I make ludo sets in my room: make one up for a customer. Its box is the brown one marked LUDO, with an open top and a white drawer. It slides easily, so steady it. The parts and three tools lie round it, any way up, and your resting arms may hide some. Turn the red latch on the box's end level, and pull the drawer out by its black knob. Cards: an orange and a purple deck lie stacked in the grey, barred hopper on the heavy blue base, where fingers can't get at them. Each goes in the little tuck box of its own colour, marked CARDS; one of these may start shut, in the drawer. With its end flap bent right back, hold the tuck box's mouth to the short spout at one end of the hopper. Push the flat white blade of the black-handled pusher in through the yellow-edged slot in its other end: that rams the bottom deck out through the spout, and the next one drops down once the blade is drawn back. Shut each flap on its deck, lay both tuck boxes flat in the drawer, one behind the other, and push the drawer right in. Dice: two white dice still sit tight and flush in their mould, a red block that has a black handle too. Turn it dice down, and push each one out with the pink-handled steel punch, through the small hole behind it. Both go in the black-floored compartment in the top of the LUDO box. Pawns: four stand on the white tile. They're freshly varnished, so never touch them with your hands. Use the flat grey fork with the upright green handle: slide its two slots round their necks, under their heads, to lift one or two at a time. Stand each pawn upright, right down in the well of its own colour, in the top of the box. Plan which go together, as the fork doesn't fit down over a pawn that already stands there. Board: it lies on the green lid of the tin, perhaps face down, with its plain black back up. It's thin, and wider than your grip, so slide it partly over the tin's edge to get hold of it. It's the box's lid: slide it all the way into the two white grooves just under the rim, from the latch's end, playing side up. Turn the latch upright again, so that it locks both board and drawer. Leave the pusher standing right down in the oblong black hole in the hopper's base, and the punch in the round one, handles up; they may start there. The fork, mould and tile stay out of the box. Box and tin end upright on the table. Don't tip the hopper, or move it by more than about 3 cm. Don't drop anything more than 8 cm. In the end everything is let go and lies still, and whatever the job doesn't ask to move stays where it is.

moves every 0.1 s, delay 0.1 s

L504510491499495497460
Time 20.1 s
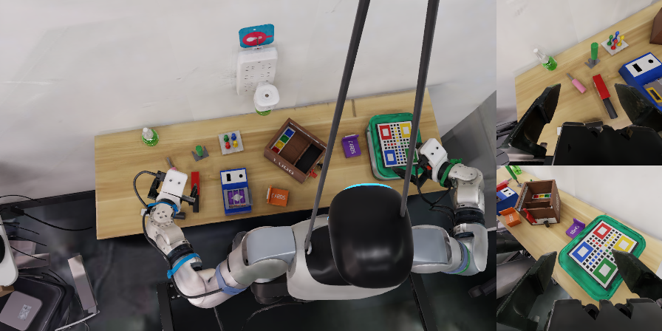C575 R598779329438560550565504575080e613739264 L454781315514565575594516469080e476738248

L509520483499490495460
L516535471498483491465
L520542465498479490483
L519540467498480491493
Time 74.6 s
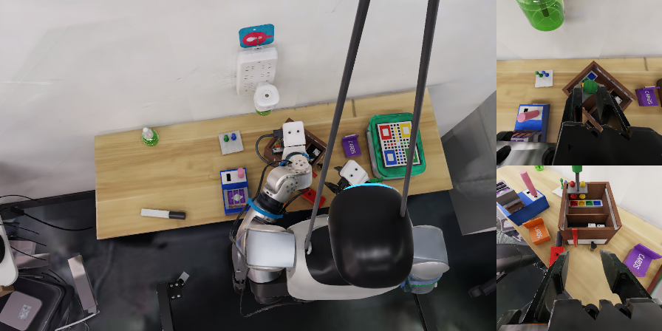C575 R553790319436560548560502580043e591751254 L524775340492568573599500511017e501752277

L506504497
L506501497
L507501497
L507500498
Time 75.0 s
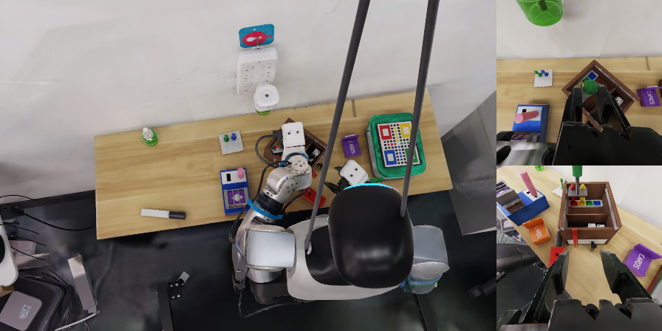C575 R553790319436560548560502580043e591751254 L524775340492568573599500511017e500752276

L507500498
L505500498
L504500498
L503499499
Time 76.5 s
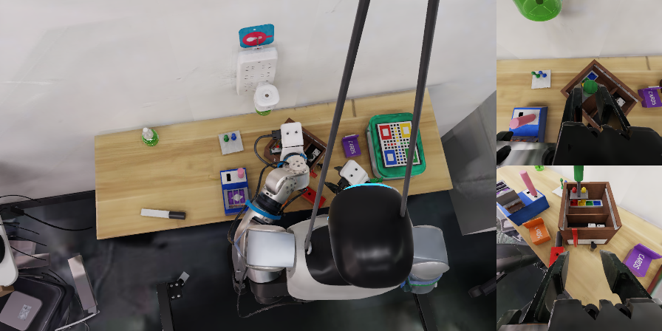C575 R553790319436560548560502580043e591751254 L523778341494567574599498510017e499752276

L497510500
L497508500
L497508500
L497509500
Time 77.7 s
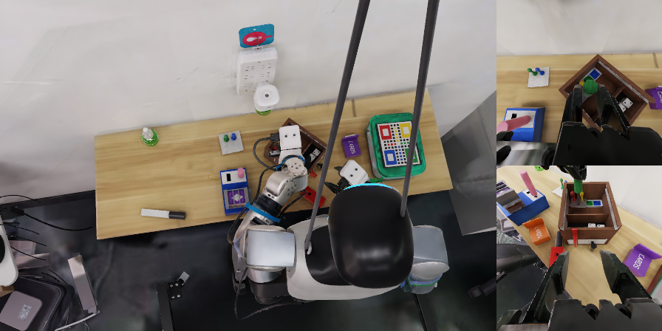C575 R553790319436560548560502580043e591751254 L523783341493567574599499511017e499752275

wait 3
L497500501
L495500501
L495498501500499500490
L498496500
L499493500
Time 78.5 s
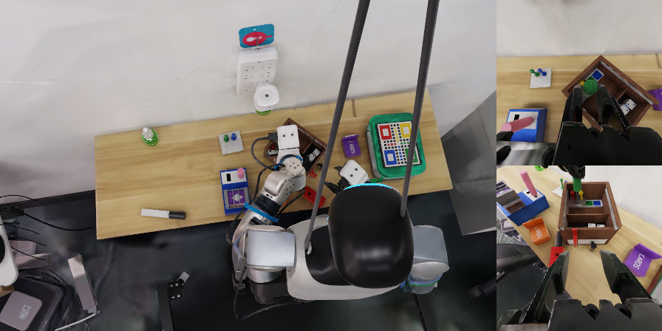C575 R553790319436560548560502580043e591751254 L521782341492567574599500511017e498752275

L500492500
L501492500
L501491501
L501493502
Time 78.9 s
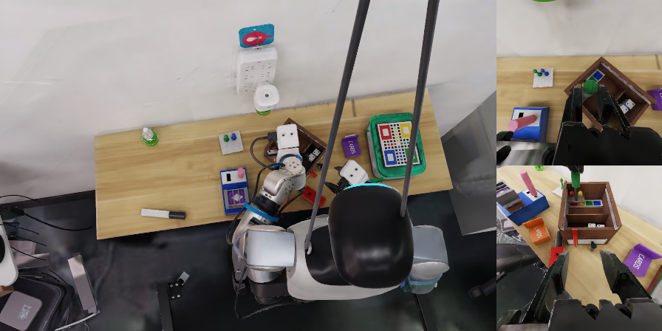C575 R553790319436560548560502580043e591751254 L520780341491568573599500512017e498752275

L502495502
L501497501
L502497501
L502497501
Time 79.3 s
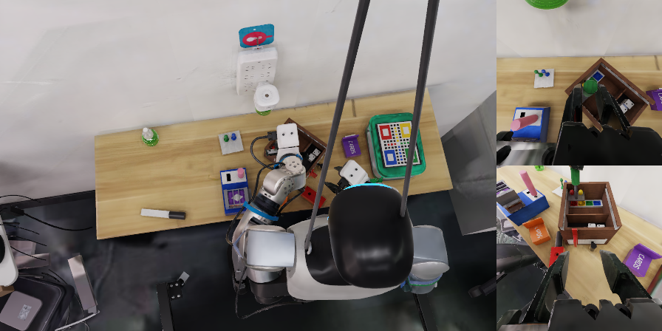C575 R553790319436560548560502580043e591751254 L521780341491567573599500512017e498752275

L501498501
L501498501
L501498501
hold
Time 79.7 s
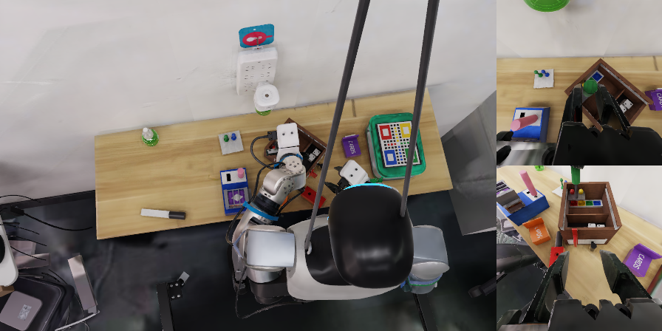C575 R553790319436560548560502580043e591751254 L521779341492567573599499512017e498752275

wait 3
L501500500
L502501499
L503501499
L504502498
L504502498
L502502499
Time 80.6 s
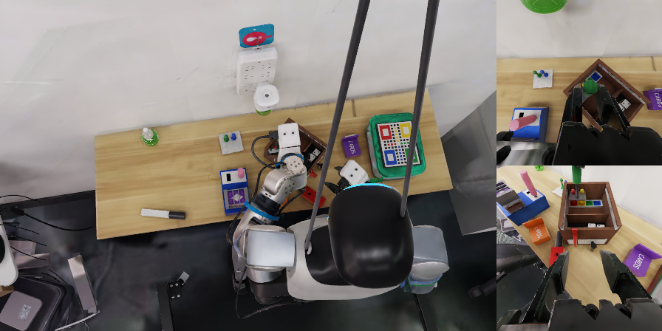C575 R553790319436560548560502580043e591751254 L522779341492567574599499511017e499752276

L500502499
L500502498
L500502499
L500502499
L500502499
hold
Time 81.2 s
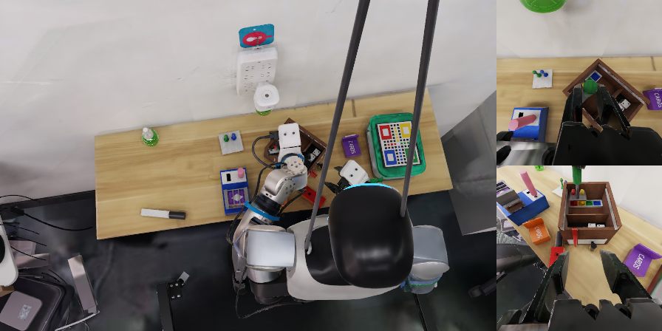C575 R553790319436560548560502580043e591751254 L522779341492567574599499512017e499752275

hold
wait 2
L501502500
L501504500
L501505500
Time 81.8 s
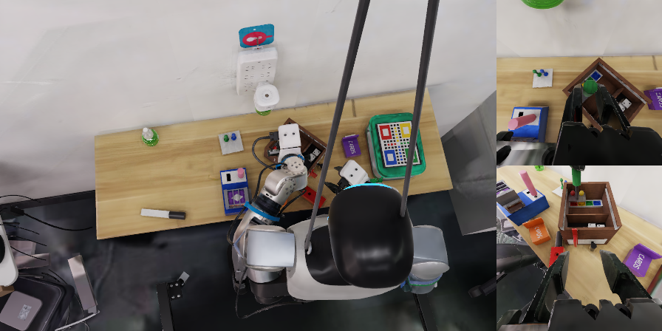C575 R553790319436560548560502580043e591751254 L522780341492567573599500512017e499752275

L500506500
L500506500
L500506500
L500504500
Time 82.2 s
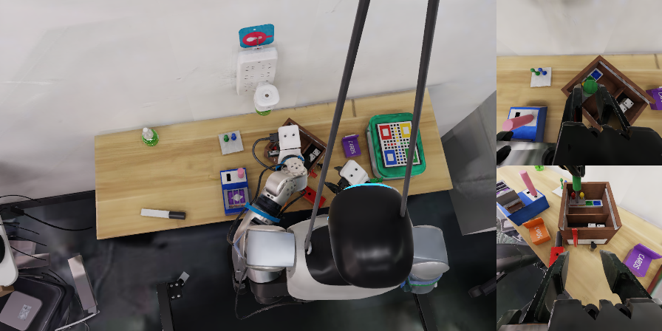C575 R553790319436560548560502580043e591751254 L522782341492567573599499512017e499752275

L500502500
hold
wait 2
L504500497
L509500493
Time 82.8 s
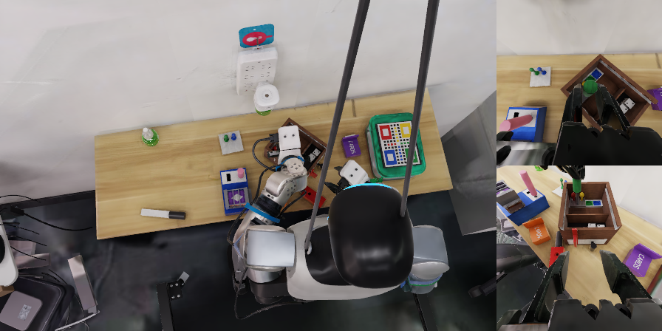C575 R553790319436560548560502580043e591751254 L522783341492567573599499512017e499752274

L512498491
L512495492
L509482495
L507470497
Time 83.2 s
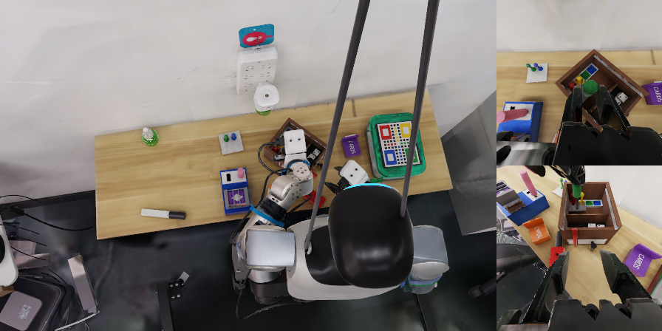C575 R553790319436560548560502580043e591751254 L525782338491567573599500512017e501752273

L495467500502504505490
L484470502504508510490
L461482505508515520490
L446489507512520525490
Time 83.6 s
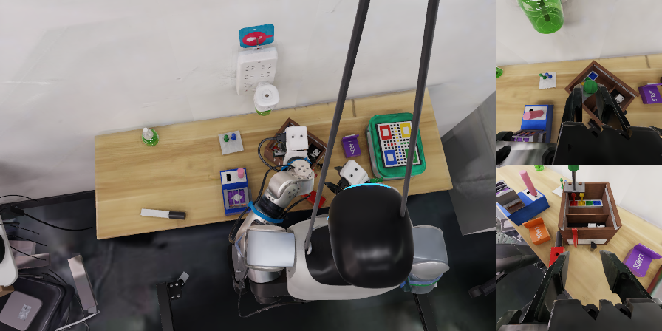C575 R553790319436560548560502580043e591751254 L522772338490564576600508506017e497751275

L438504507507527517490
L445514506500533503490
L452522507493531490490
L460523508489528483490
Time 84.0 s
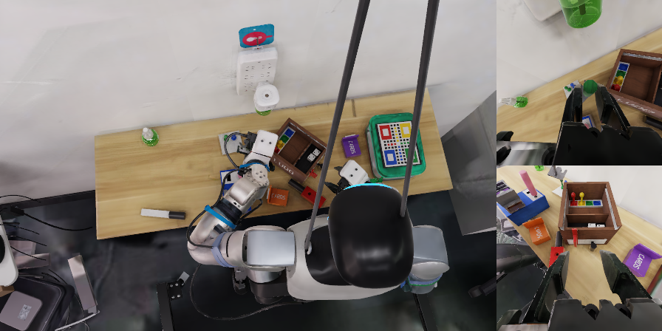C575 R553790319436560548560502580043e591751254 L499778339512562577592522468017e474739271

L470521509490521483490
L470518509492515488490
L479519510495508493490
L483523511497504497490
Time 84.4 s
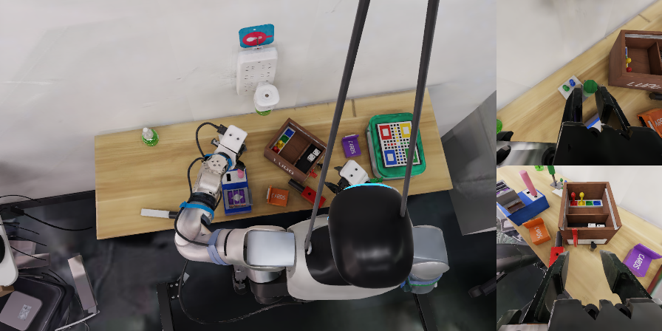C575 R553790319436560548560502580043e591751254 L492786342540566563584500446017e471735274

L489514509
L487505505
L490498503
L493495505
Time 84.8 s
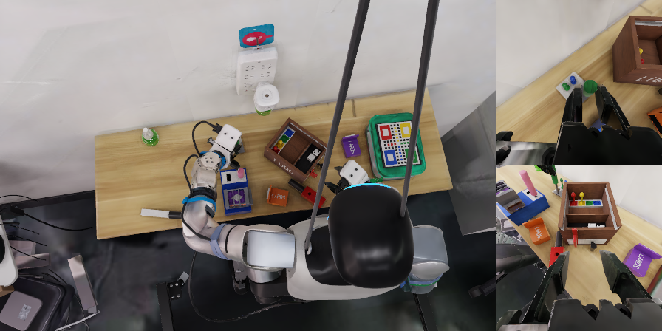C575 R553790319436560548560502580043e591751254 L490791343543567561583498444017e474737278

L493495505
L494495505
L494496504
L495496503
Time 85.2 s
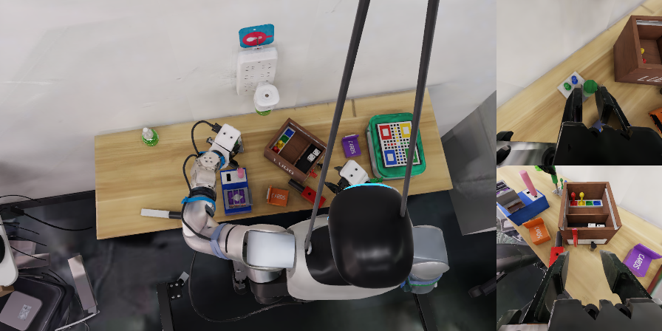C575 R553790319436560548560502580043e591751254 L489791343542567562583499445017e473737278

L497497503
L498498502
hold
hold
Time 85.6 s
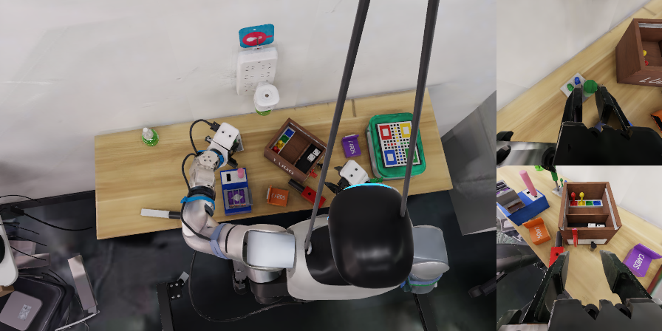C575 R553790319436560548560502580043e591751254 L489790344541566562584500445017e473736278

hold
L498500500
L495499501
L495499504
L497499507
L498500508
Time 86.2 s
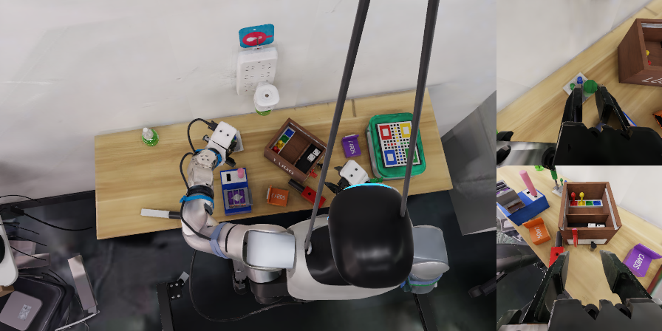C575 R553790319436560548560502580043e591751254 L487789345541566563584500446017e473736279

L501501507
L501503504
L501503503
L501503505
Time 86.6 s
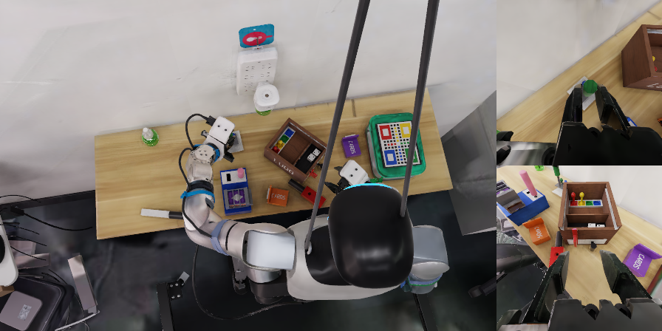C575 R553790319436560548560502580043e591751254 L486789348541566563584500446017e475736281

L501502504
L502503501
L503503499
L503502499
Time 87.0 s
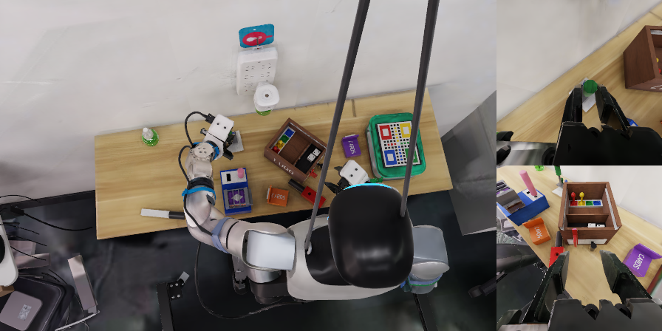C575 R553790319436560548560502580043e591751254 L486789349541566563584500446017e475736283

L504502499
L504502499
L503501500
L502501500
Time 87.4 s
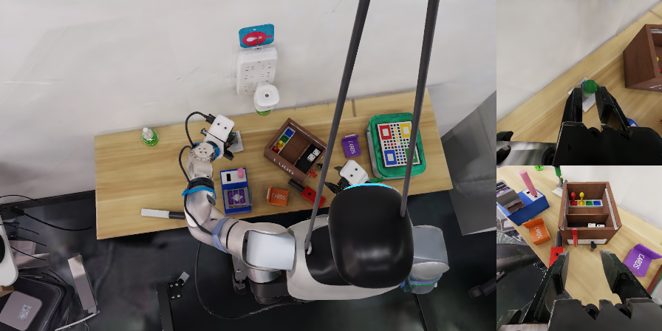C575 R553790319436560548560502580043e591751254 L486789349541566563584500446017e476736283

hold
hold
hold
hold
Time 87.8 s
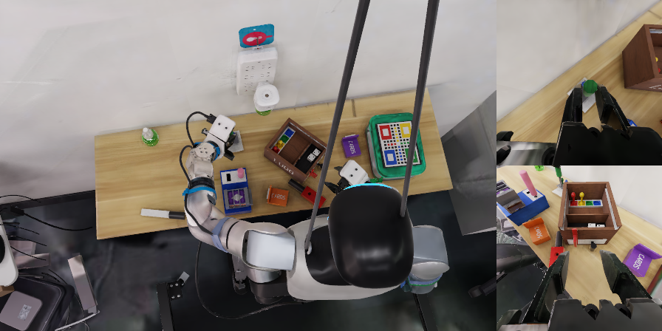C575 R553790319436560548560502580043e591751254 L486790349541566563584499445017e475736283

L500495501499500501490
L500490502
L500482502
L499476502
L502468497500497499490
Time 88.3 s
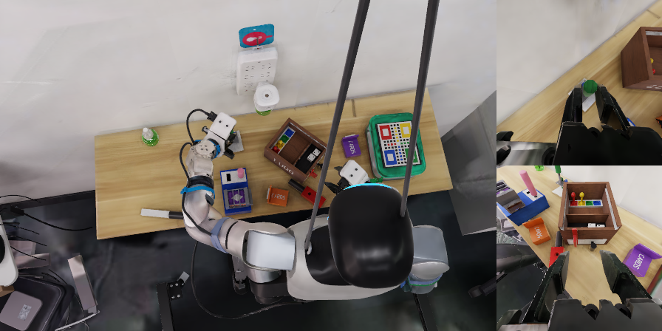C575 R553790319436560548560502580043e591751254 L487785350541568561583501444017e473734281

L506464491500494499490
L513461484500492499490
L519459482501490498490
L528465485501487498490
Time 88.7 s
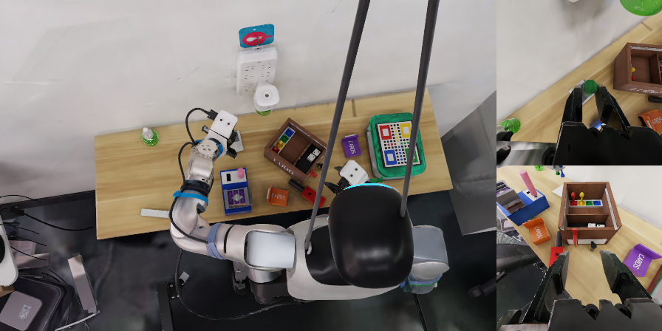C575 R553790319436560548560502580043e591751254 L488775345536568564587501451017e468729277

L533470490501485498490
L525481495501490499490
L525491498499489500490
L529496504500486501490
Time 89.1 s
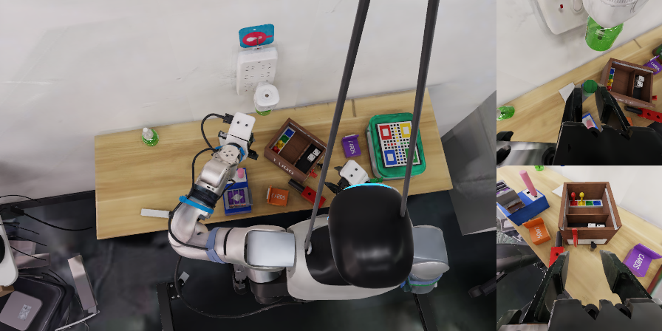C575 R553790319436560548560502580043e591751254 L498767343524567570594501467017e469731275

L528497503500489500490
L525501500499488501490
L528502501498486502490
L528500501499489500490
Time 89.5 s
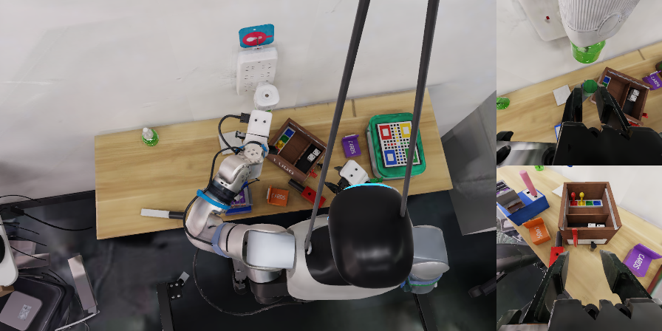C575 R553790319436560548560502580043e591751254 L511766344515567573598499482017e478739281

L525501501499488502490
L527502502499485502490
L529501502499489500490
L524502503499487502490
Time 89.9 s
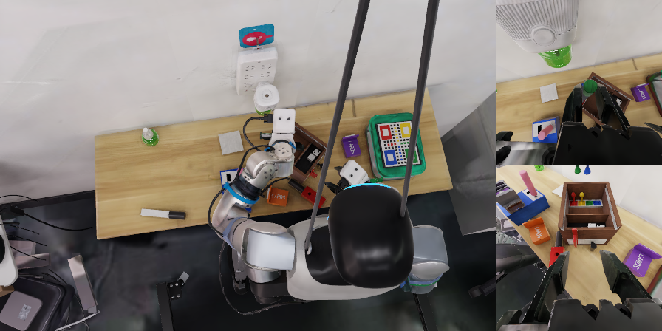C575 R553790319436560548560502580043e591751254 L521766345506568573600498494017e489745285

L525502503499487503490
L525501502500490501490
L512510502500493503490
L507516503501495502490
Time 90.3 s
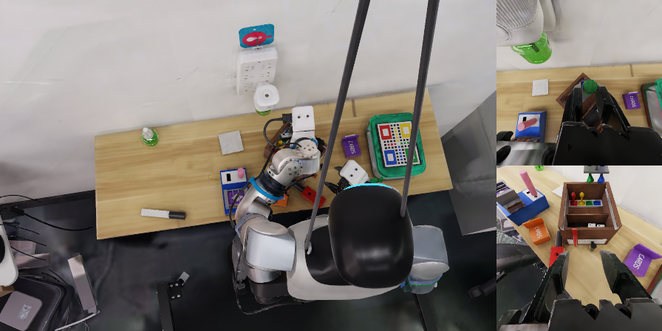C575 R553790319436560548560502580043e591751254 L529766346495569573600499508017e500747288

L506513502
L504512501
L502512500
L502513500
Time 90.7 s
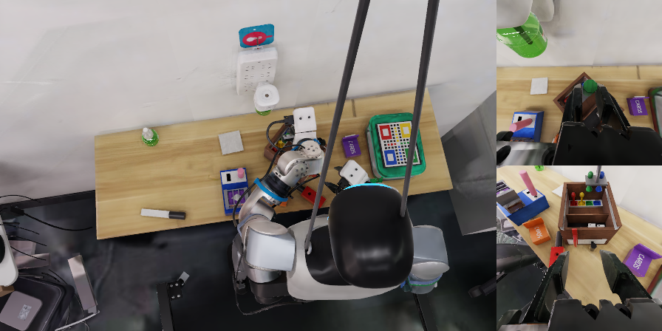C575 R553790319436560548560502580043e591751254 L529771347490568573599501512017e502748288

L502509500
L501507500
L501507500
L501508500
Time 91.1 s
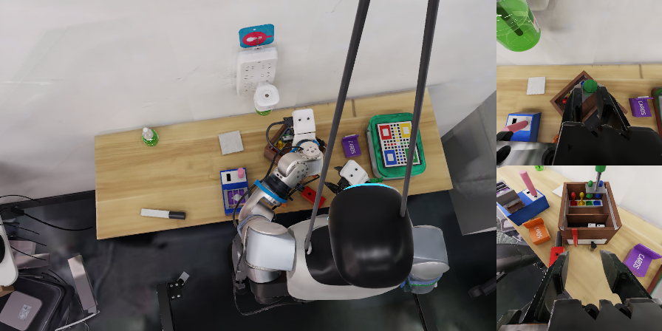C575 R553790319436560548560502580043e591751254 L529775348491568573599500512017e502748287

L501509500
L502507500
L502504499
L502502499
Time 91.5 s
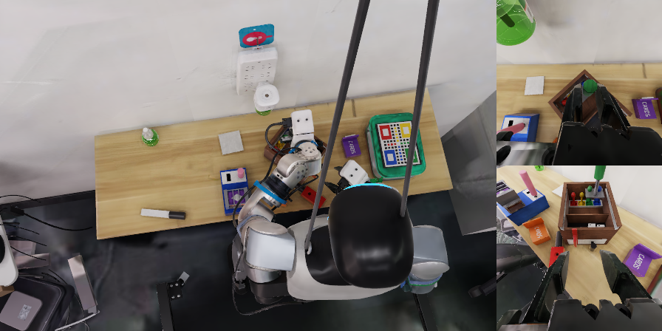C575 R553790319436560548560502580043e591751254 L529777348490568573599501513017e502748286

L503500499
L503500498
L502500498
L502500498
L502499499
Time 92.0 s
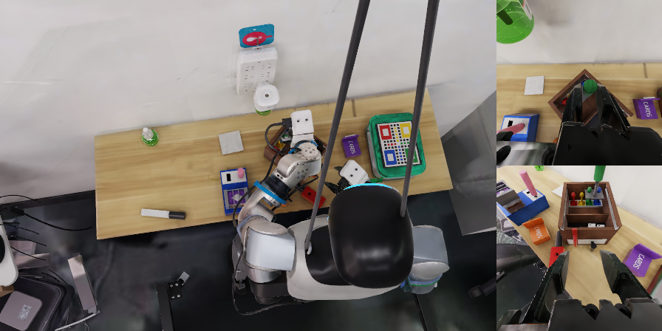C575 R553790319436560548560502580043e591751254 L529777348491568573599501512017e502748286

L502499499
hold
hold
hold
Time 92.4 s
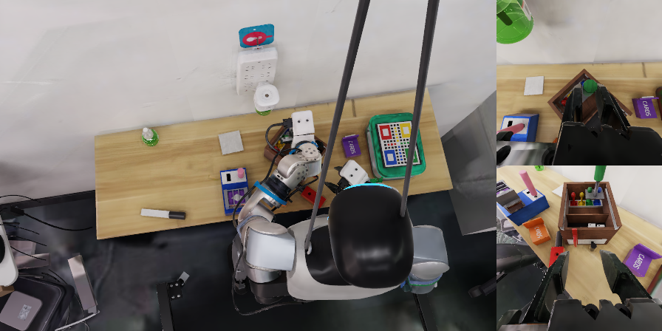C575 R553790319436560548560502580043e591751254 L529777348491568573599501512017e502748286

hold
L499503502
L499505503
L498507504
L498506506
L499503505
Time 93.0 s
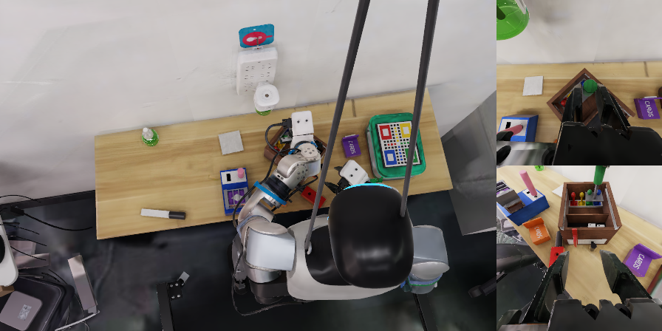C575 R553790319436560548560502580043e591751254 L529779348491568573599501511017e502748286

L499501503
L500499502
L500499502
hold
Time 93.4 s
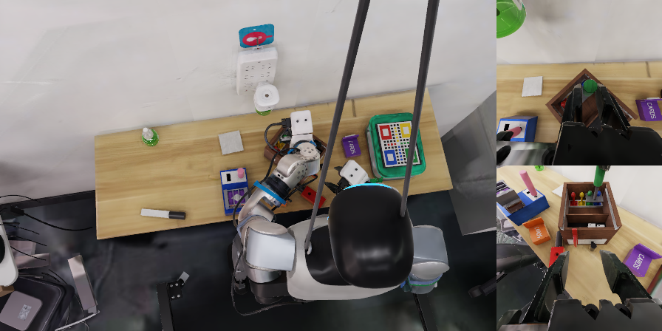C575 R553790319436560548560502580043e591751254 L529780349491568573599501511017e502748286

hold
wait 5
L500501500
L500503500
L500505500
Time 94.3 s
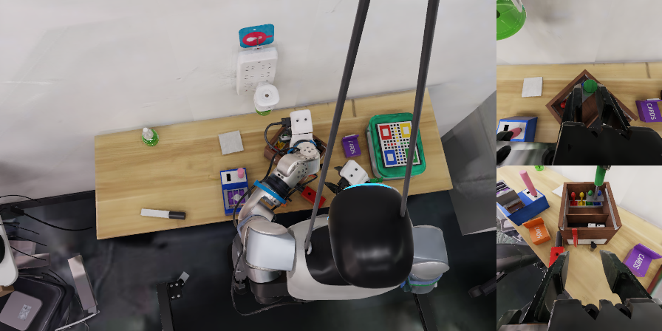C575 R553790319436560548560502580043e591751254 L529780349491568573599501512017e502748287

L501507500
L501508499
L502508499
L502506498
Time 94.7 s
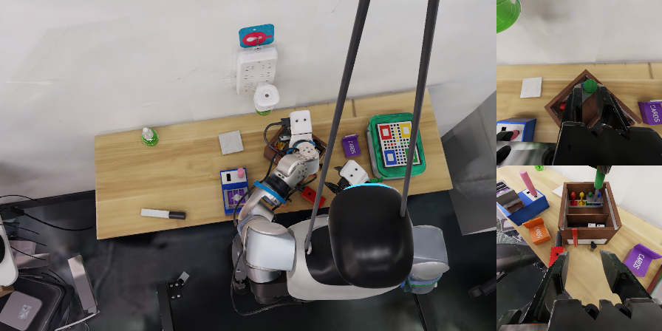C575 R553790319436560548560502580043e591751254 L528781350490567573599501512017e502748287

L501504498
L501502497
L501503497
L501502497
L501502498
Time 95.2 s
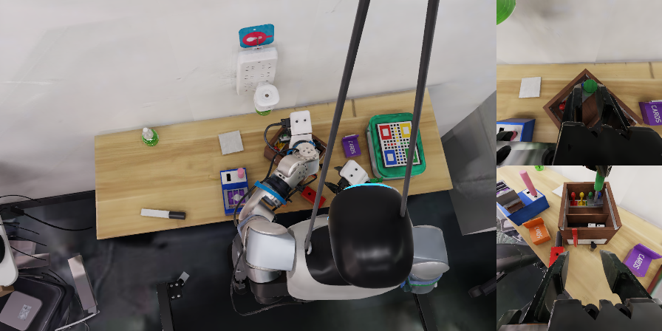C575 R553790319436560548560502580043e591751254 L528782350490567573599501512017e502748286

L501501498
L501501499
hold
hold
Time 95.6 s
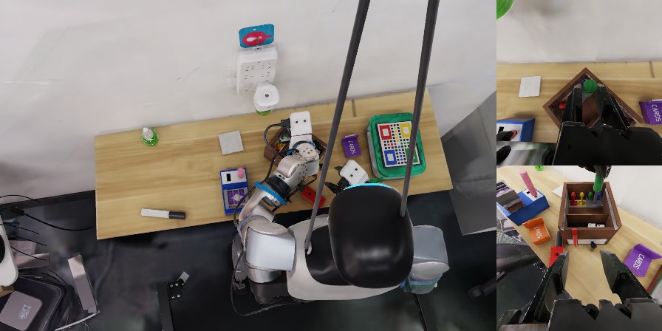C575 R553790319436560548560502580043e591751254 L529782350491568573599501512017e503749286

hold
L505500496
L510500492
L512497490
L511493492
L507479494
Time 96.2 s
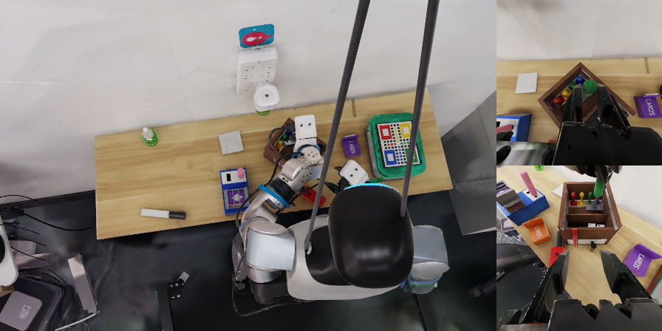C575 R553790319436560548560502580043e591751254 L532782347491568573599500512017e504749285

L504468494
L488465495500504499490
L473468497500506499490
L449477498500511499490
